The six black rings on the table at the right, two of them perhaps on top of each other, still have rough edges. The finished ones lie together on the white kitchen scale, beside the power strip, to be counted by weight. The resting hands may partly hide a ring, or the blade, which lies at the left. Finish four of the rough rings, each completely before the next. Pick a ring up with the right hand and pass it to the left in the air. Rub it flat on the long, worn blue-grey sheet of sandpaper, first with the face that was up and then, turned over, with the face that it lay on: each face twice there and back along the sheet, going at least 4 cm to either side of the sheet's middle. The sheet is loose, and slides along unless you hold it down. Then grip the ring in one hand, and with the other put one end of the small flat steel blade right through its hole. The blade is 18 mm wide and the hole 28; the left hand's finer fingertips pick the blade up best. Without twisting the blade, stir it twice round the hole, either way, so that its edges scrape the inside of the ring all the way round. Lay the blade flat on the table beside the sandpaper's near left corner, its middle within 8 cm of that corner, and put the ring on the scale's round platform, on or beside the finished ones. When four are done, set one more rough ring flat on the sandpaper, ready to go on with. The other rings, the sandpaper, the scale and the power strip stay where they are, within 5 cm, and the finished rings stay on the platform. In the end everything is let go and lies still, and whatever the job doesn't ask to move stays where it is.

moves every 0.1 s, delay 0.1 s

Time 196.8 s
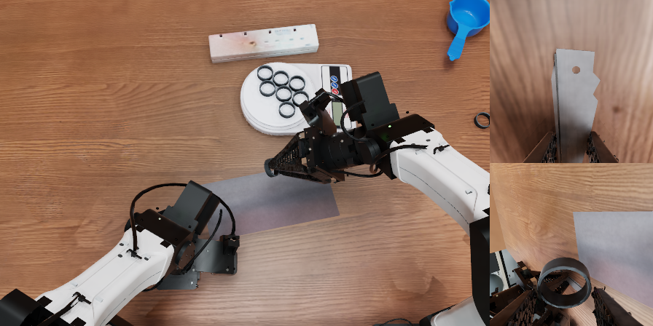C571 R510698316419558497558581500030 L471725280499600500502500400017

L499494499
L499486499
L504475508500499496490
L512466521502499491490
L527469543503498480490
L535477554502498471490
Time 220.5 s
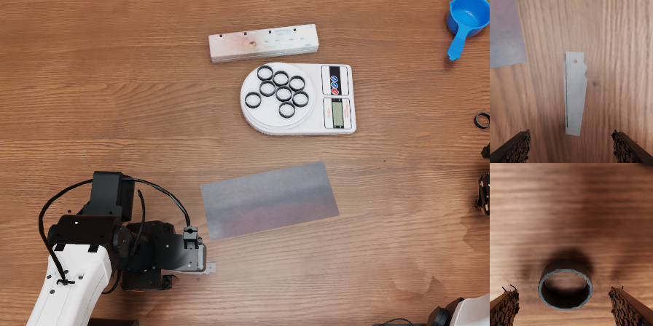C571 R612725305500600499600501503051 L469710279538592501502500400050

R500500501500500500460
R500499501500500500460
R500499501500500500469
R501499501500500500470
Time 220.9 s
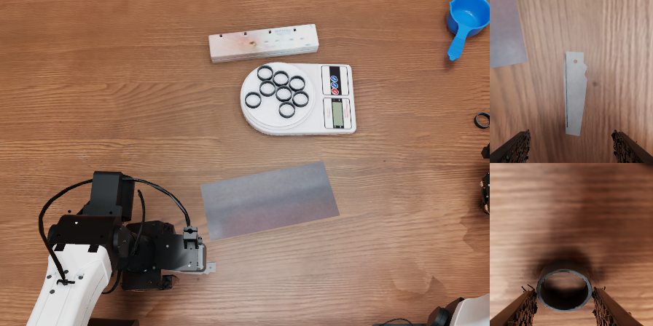C571 R612725305499600499600501502030 L469710279538592501502500400050

R501499501500500500470
R501491501 L501499501500499499500
R500482501 L502498503501498498500
R495472505505502500490 L505496507503495496500
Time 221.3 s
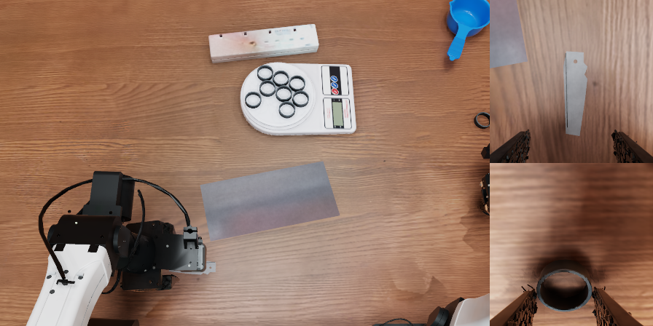C571 R611725303498600496600502502030 L469710279538592501502500400050

R492462513512505499490 L508494510504493493500
R478462519521510501490 L512491515507489488500
R463469519526514506490 L515489516507487485500
R448478514528517514490 L518489517507486480500
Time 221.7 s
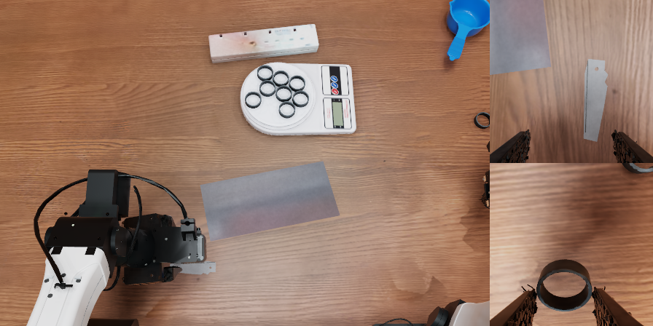C571 R606715307499599514600502495030 L471707286544589514511510401050

R442481513528518520490 L521490514505486477500
R438480514527516526490 L523491513503487474500
R436479514525514530490 L525489513502489472500
R434478513522510534490 L525488513500491471505
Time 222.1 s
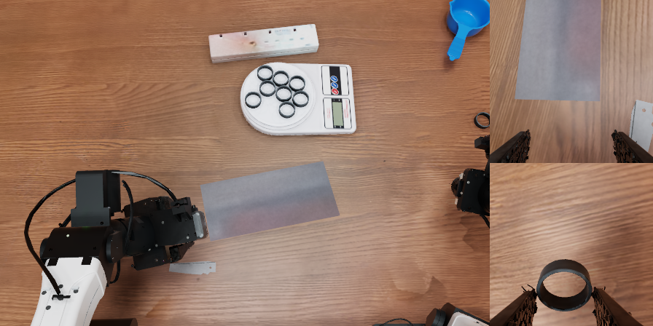C571 R589709313486588546596523484030 L475703296558574532526520406050

R433478511519507537490 L526489513499493469505
R432478510515503540490 L526490513496496468500
R432478508511499543490 L526491510494499467500
R432479506506494544490 L527490511493502467500
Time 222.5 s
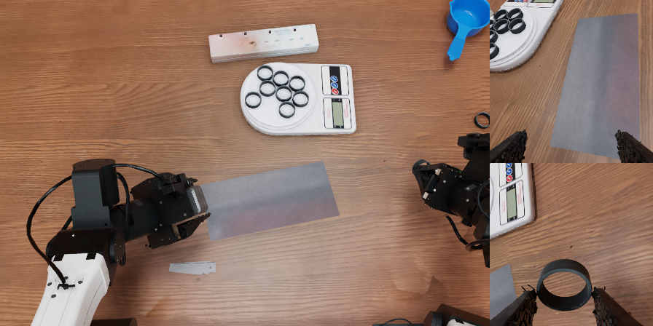C571 R572703318465568565584553490030 L481698305572555542536523409054

R432480503502490544490 L527489510491505467500
R432482500497485542490 L528490509488510469500
R433486497491482541490 L529491508487514470505
R435487496486478538490 L531488511487519472506
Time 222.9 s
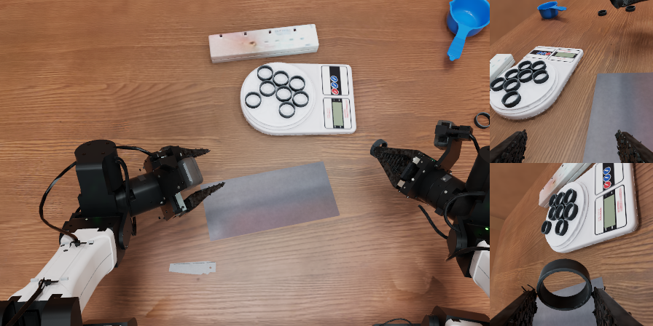C571 R549693325432533565553584512030 L488692317588525541538517409057

R436489496483474535490 L531483515487522475500
R438488497481471530490 L529483517486524480500
R439483502481469526490 L527485515486524484500
R442479504481468520490 L526488510487522489500
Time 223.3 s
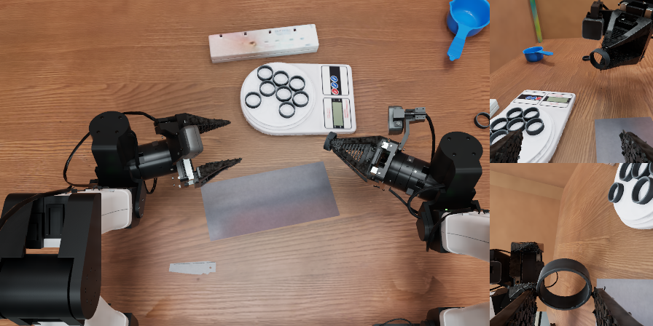C571 R528689326409512539519597515030 L496686328597505522522512403060

R444481504481467515490 L526493505486520493500
R455483502484471510490 L525496500487515496500
R464487501486475506490 L524499498489510498500
R479493499489484503490 L523502496491506499500
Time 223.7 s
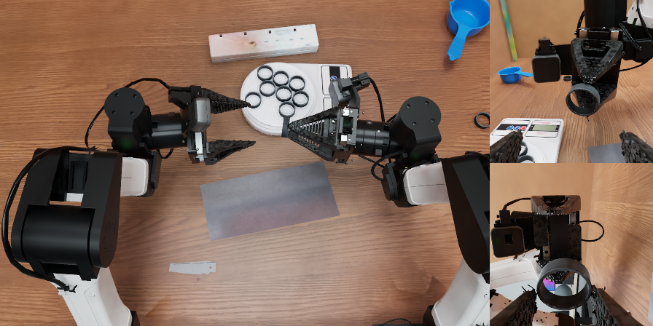C571 R512684328400501507502600504030 L502683331600500507507504400060

R488495499493490501490 L523502496494504500500
R494497499496495500490 L521503498495502500500
R496497502 L519503500497501500500
R496498503 L513503501
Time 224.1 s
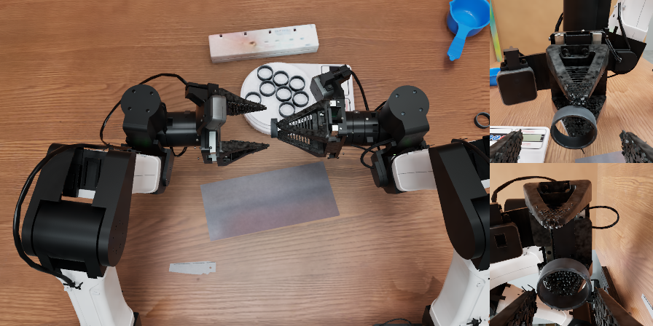C571 R510683327400501499501600497030 L508683329600500502502501400060

R496498504 L509504501
R497498504 L506503501
R497498504 L506503501
R497499503 L506503500
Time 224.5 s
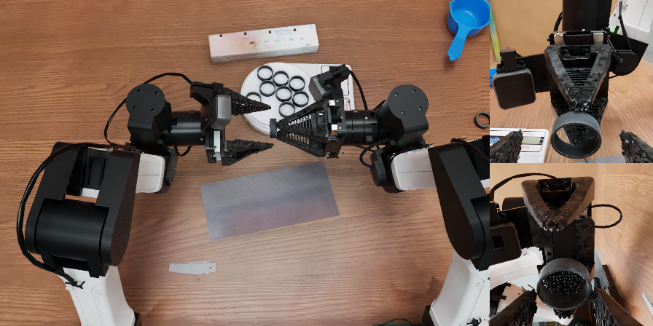C571 R509683328400501498501600498030 L509683330600500502502501400060

R498500502 L506503500
L505502500
L503501500
hold
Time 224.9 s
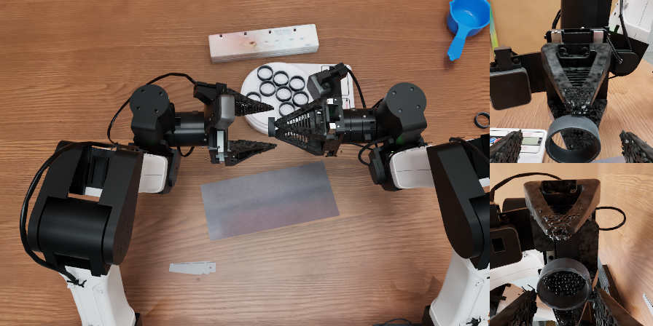C571 R509683328400501498501600498030 L510683330600500502502499400060

hold
hold
L500500500500500500460
L500500499500500500460
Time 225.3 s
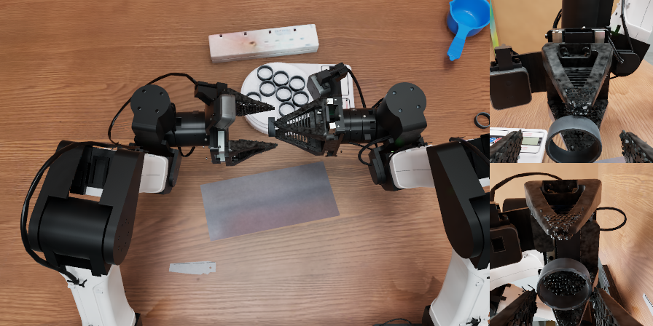C571 R509683328400501498501600498030 L510684330600500503503499400039

L500500500500500500462
L500500500500499500471
L500500500500500500471
L500500500500500500471
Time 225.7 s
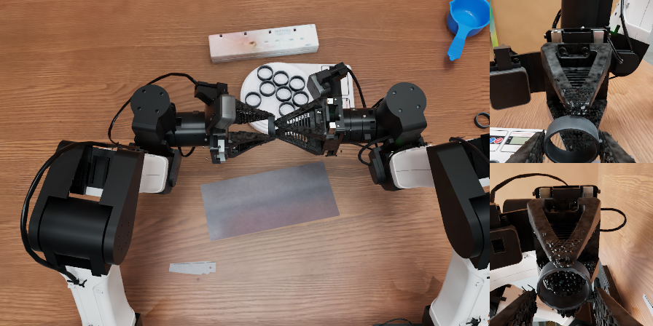C571 R509683328400501498501600498030 L510683330600500502502499400031

R500500500500500500520
R500500500500500500520
R500500500500500500517
hold
hold
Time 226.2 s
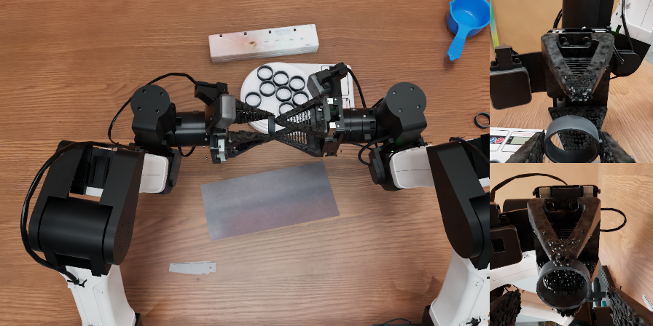C571 R509683328400501498501600498049 L510683330600500503503499400031

hold
R505500500 L493501499499499500490
R509500500 L486501498498499500490
R518508496500504499495 L483506496489495502490
R525515491500507497495 L482511494481491503490
R530528482499513492486 L484511490477487505490
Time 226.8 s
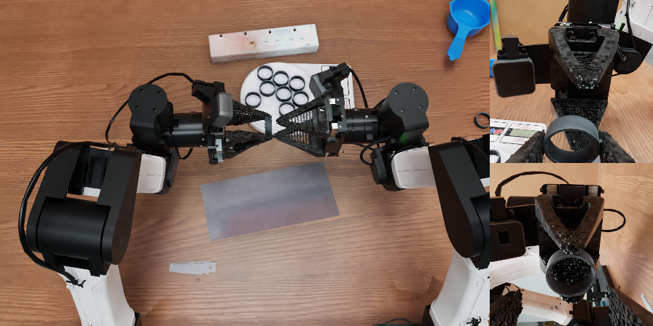C571 R511685328400501499501600496046 L508686330600502505505489401031

R530530475504515489488 L487506492477484506490
R530526474514514484483 L487507494476481509490
R531530477517513479488 L487510495475480511490
R531533478518508475483 L487512494475480514490
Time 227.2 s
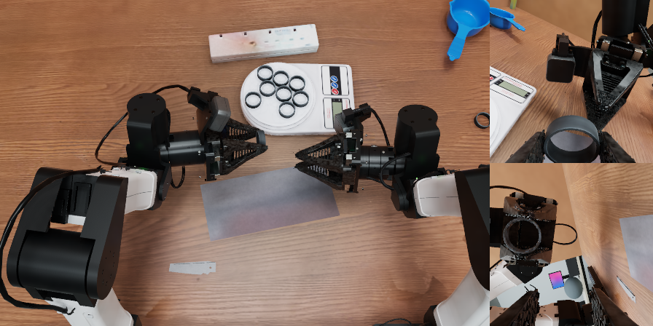C571 R521700316403520512517596478022 L505692326597518518524454415031

R531534480519502473488 L488512494476481515490
R528531484518497475491 L489514494478482518490
R524527488517493478500 L491515494478483519490
R518520495516492484493 L491512497480483522490
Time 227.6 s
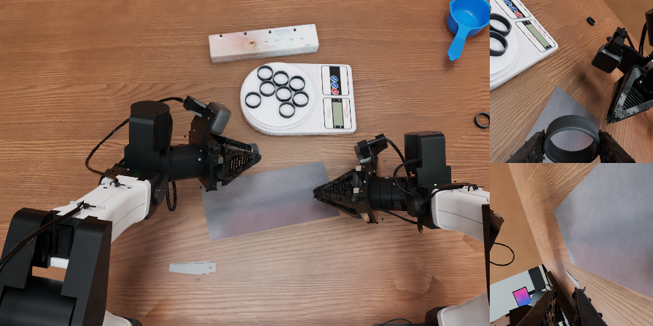C571 R528712307410542511538589477006 L502699322588540524546437438031

R514515502515493489495 L490507502483483523490
R511514504511495493500 L489505504485484525490
R508516501506497495500 L488507504485484527490
R506515501504499497500 L488508503486485529490
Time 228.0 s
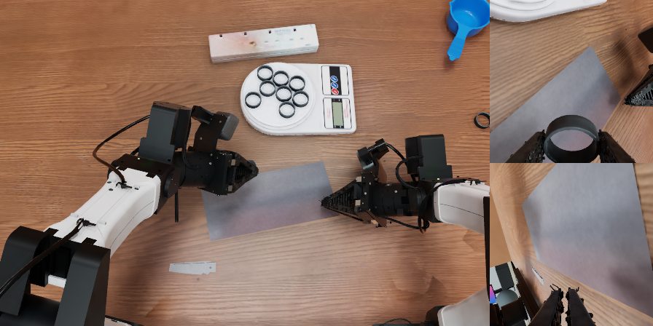C571 R532718305415552509551585489000 L500706317567572518573440467031

R504514503504500499500 L487510503487486531490
R504514501502501499500 L486515502487487533490
R505515497 L484520500487488535490
R510517494497503494500 L484520500490490535490
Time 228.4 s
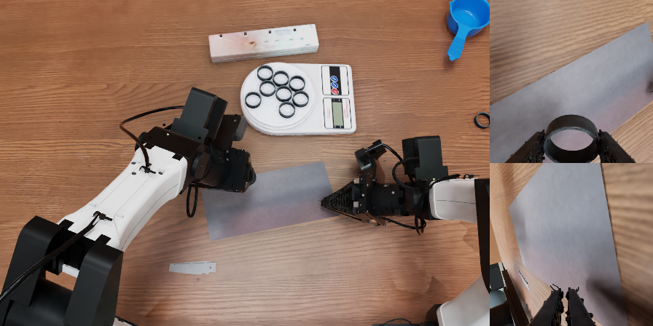C571 R532723307416553510552585493000 L498710314537593507592465484031

R515520492496504491500 L484519501493492534490
R521526491495506486500 L486519502496494528490
R527534490494507481500 L487520503497494523490
R532541489493509477500 L489519503499495515490
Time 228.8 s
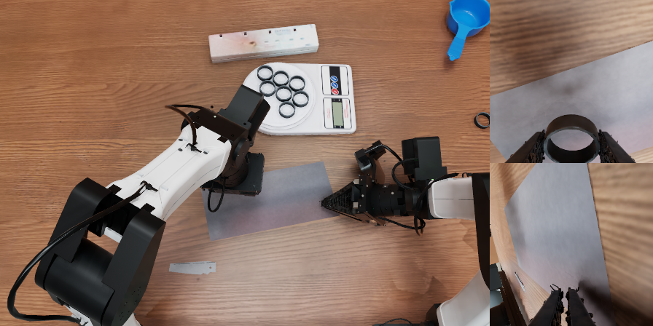C571 R533723307416553510553585494000 L496716313510599499599490489031

R537547488492510473500 L491518503501497509490
R538549486491510472500 L494516502501498504490
R540551486490511471500 L495517499
R540551486490511471500 L493515494498499503490
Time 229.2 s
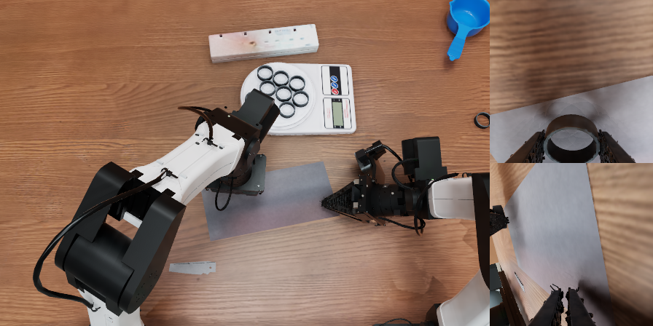C571 R533723307416553510553585494000 L495722316502600501600498492031

R540551486490511471500 L492511491497499503490
R540551486490511471500 L492507491497499503490
R540551486490511471500 L493506492498500503490
R540551486490510471500 L493506492498500503490
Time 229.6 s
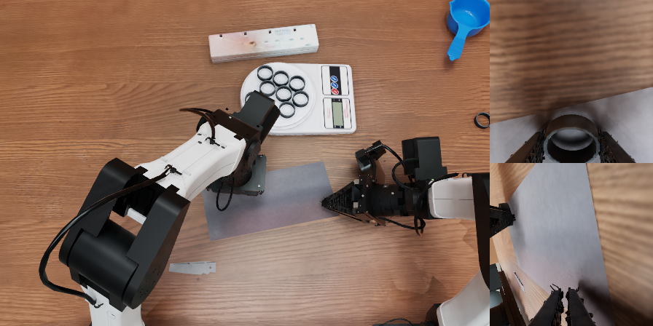C571 R533723307416553510553585493000 L495723316501600501600499492031

R540551486490510471500 L493506492498500502490
R539551486491510471500 L494505493
R540551487491510471500 L495504494
R540551486490510471500 L495504494
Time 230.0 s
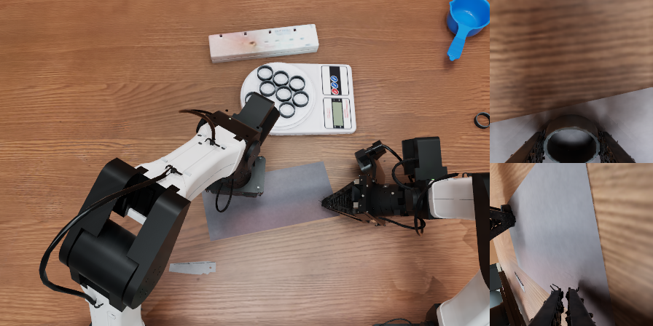C571 R533723307416553510553585493000 L494724315500600500600500492031

R540551486490510471500 L510503495499500499490
R539550487491510471500 L526502495499500496490
R539551487491510471500 L530501496499500495490
R540551487491510471500 L539499497498500493490
R540551486490510471500 L543498498497500493490
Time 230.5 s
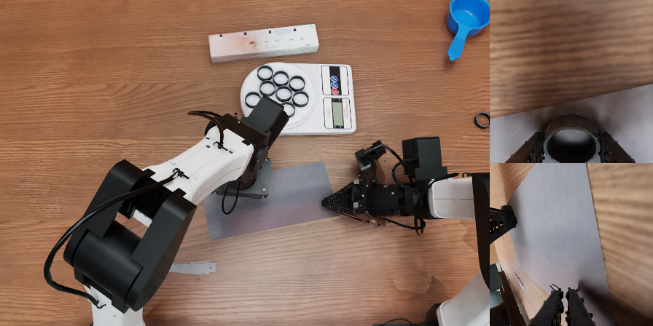C571 R533723307416553510553585493000 L498724315498600503600502492031

R540551486490510471500 L546498499497499493490
R540551487491510471500 L546498499497499493490
R539550487491510471500 L545497500498499494490
R539550487491510471500 L544497500498499495490
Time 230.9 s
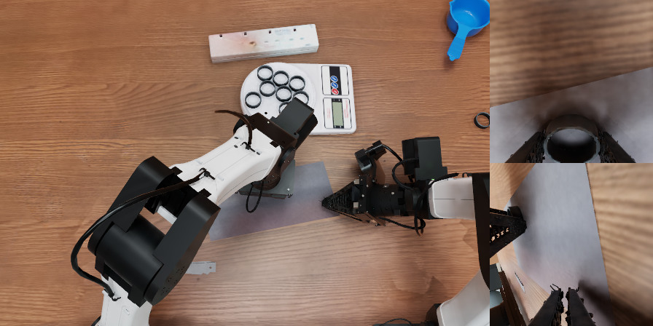C571 R533723307416553510553585493000 L508724315500600502600500491031

R539551486491510471500 L544496500498499495490
R540551486491510471500 L543496501498498495490
R540551486490510471500 L542495502498498495490
R539551486490510471500 L541495502499498496490
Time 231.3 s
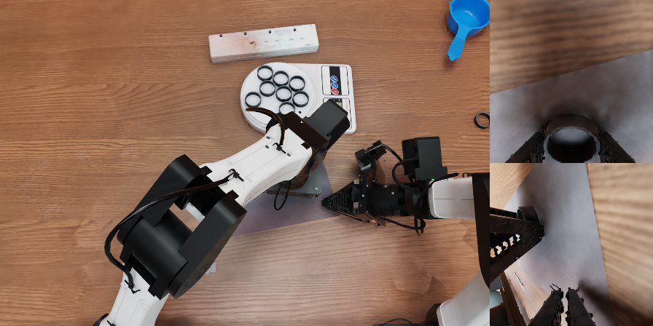C571 R533723307416553510553585493000 L520724315501600502600499491031

R539551487491510471500 L537495502499499496490
R539550487491510471500 L533495502499499496490
R539551486490510471500 L508498502498499501490
R539551486490510471500 L484501501498499505490
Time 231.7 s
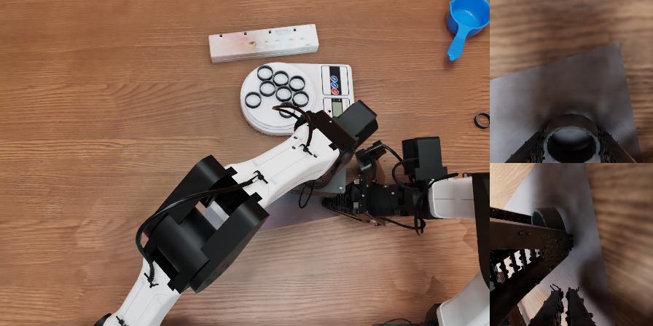C571 R533723307416553510553585493000 L530724315502600501600498491031

R539551486491510471500 L467503500497499509490
R539551487491510471500 L470504500498499508490
R540551486490510471500 L456504500498499508490
R539551486490510471500 L444504499498499507490
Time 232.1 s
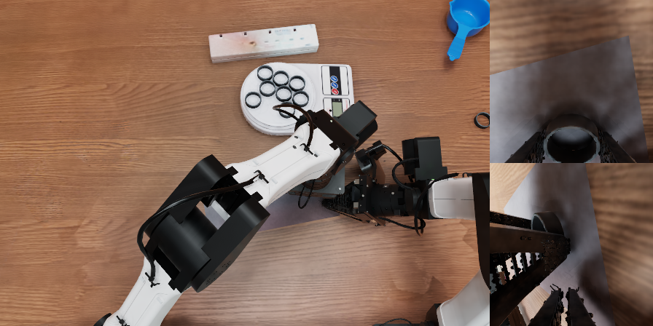C571 R533723307416553510553585493000 L526724314500600499600500491031

R539551487491510471500 L443502500498500507490
R539550487491510471500 L442504501499500506490
R540551486490510471500 L443502500500501506490
R540551486490510471500 L444500499499500506490
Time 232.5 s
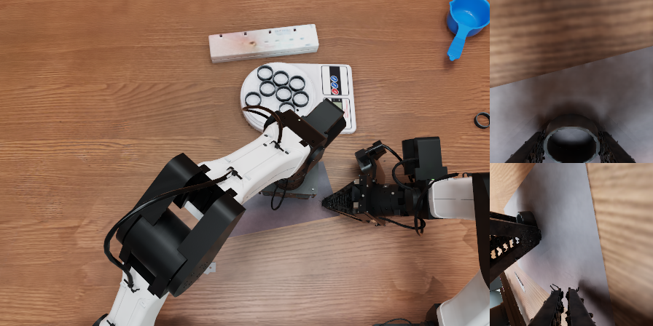C571 R533723307416553510553585493000 L515724314499600499600501492031

R539551487491510471500 L443501500499501506490
R539551487491510471500 L444502500500501505490
R539551486491510471500 L447500499500501505490
R540551486490510471500 L445501498500501506490
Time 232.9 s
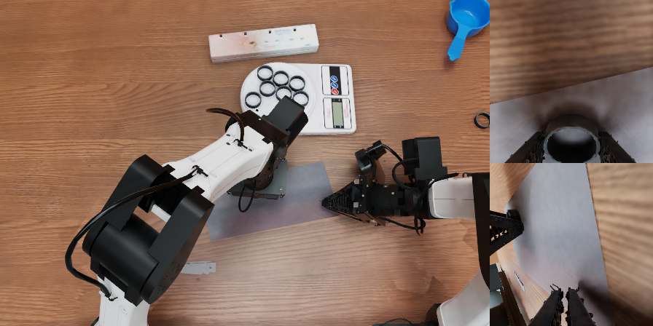C571 R533723307416553510553585493000 L500724314499600498600501493031

R539551485490510471500 L444500499500501505490
R539551486491510471500 L448500499500501505490
R539551486491510471500 L476499500501501501490
R539551485490510471500 L506497500502502497490
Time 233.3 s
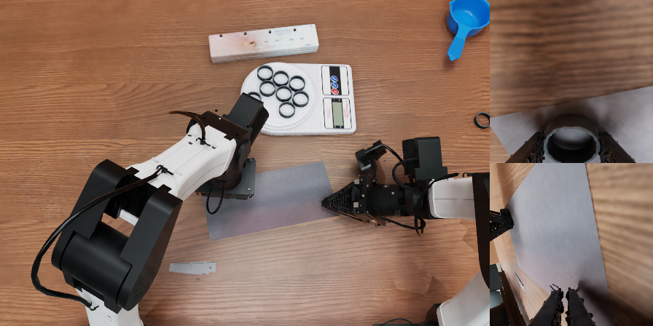C571 R533723307416553510553585493000 L489724314498600498600501494031

R539551485490510471500 L525495500502501493490
R539551486490510471500 L525494500502501492490
R539551486491510471500 L535493501501501492490
R539551486491510471500 L544492501501501491490
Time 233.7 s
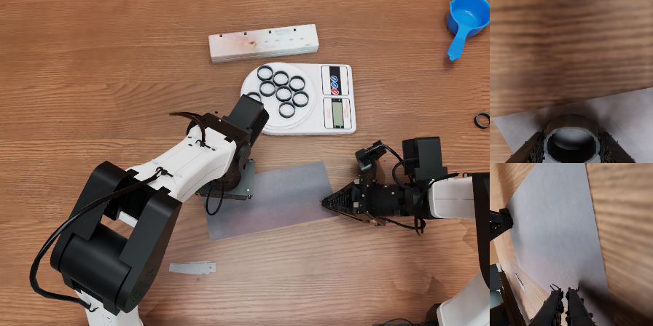C571 R533723307416553510553585493000 L490724314497600500600503493031

R539551486490510471500 L549492503500500492490
R539551485490510471500 L544492507501498494490
R539551486490510471500 L542493509501498496490
R539551486491510471500 L540494507500498497490
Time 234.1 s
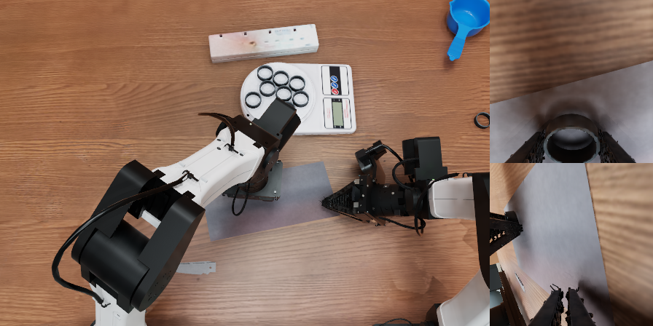C571 R533723307416553510553585493000 L503723313502600501600498491031

R539551486491510471500 L540495506500498497490
R539551485490510471500 L539495506500498497490
R539551485490510471500 L540495506501498497490
R539551485490510471500 L540497506501498497490
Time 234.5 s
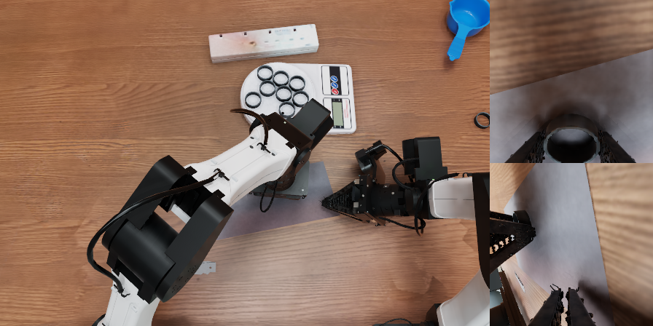C571 R533723307416553510553585493000 L516724314502600501600498491031

R539551486491510471500 L540498505500498497490
R539551486491510471500 L540498504500498497490
R539551485490510471500 L537499504500498497490
R539551485490510471500 L535499502499499497490
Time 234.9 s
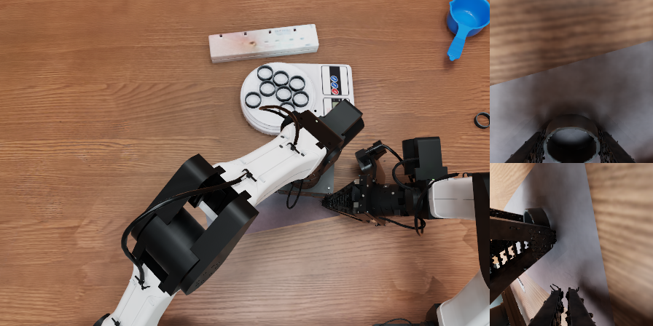C571 R533723307416553510553585493000 L525724315501600501600499491031

R539551486490510471500 L510500501498499501490
R539551486491510471500 L486502499497499505490
R539551486491510471500 L470504499497499508490
R539551486490510471500 L470504497497500508490
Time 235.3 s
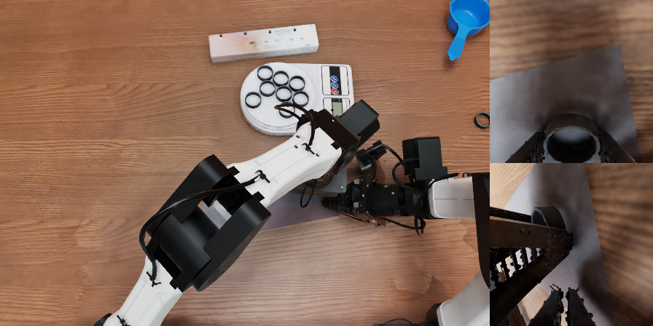C571 R533723307416553510553585493000 L529724315501600501600499492031

R539551486490510471500 L456504497497500508490
R539551486490510471500 L444504497497500507490
R539551486491510471500 L436504498498500507490
R539551486491510471500 L446505500499500506490
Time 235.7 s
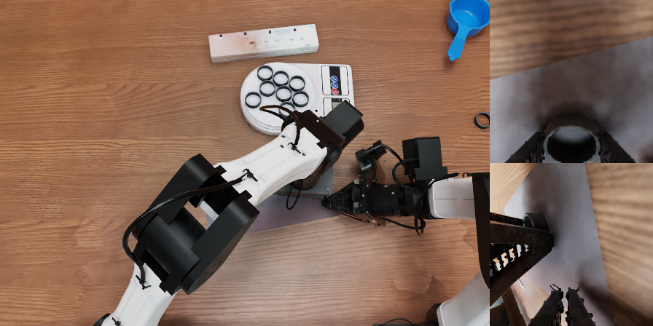C571 R533723307416553510553585493000 L519724314499600499600501493031

R539551486490510471500 L447504500499501506490
R539551485490510471500 L436503498499501506490
R539551486490510471500 L435503499498500507490
R539551486491510471500 L447503499499501506490
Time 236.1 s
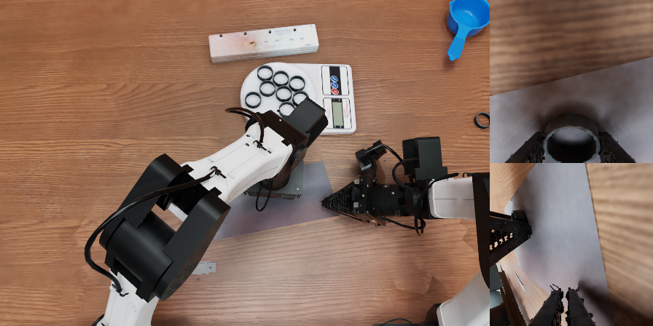C571 R533723307416553510553585493000 L508724314499600499600501493031

R539551486491510471500 L453505499499502506490
R539551486490510471500 L456505498500502506490
R539551485490510471500 L457503498499501506490
R539551486490510471500 L459502497499500507490
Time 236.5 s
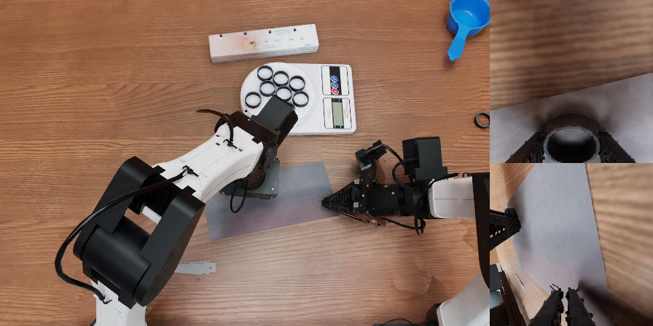C571 R533723307416553510553585493000 L498724314500600499600500492031

R539551486491510471500 L464502498499500507490
R539551486491510471500 L468501498499500506490
R539551486490510471500 L470500498500500506490
R539551485490510471500 L471499498500500506490
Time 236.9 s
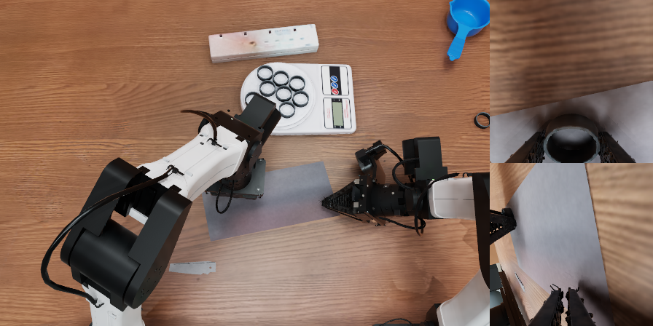C571 R533723307416553510553585493000 L493724314499600498600501492031

R539551486490510471500 L472499498500500505490
R539551486491510471500 L473499499500500505490
R539551486491510471500 L476499499500499505490
R539551486490510471500 L480499500500499505490
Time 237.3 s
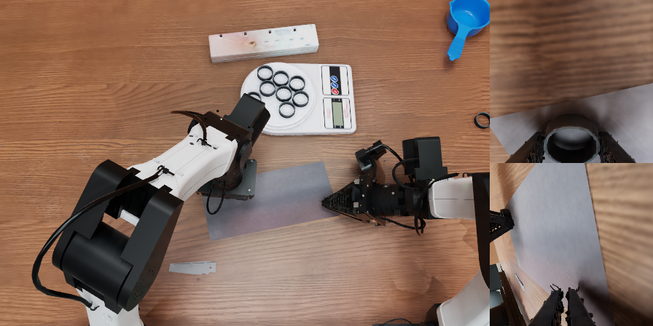C571 R533723307416553510553585493000 L490724313498600498600502491031

R539551485490510471500 L482499500500499504490
R539551486490510471500 L482498500500499504490
R539551486491510471500 L482498500500499504490
R539551486491510471500 L500500500500500500490
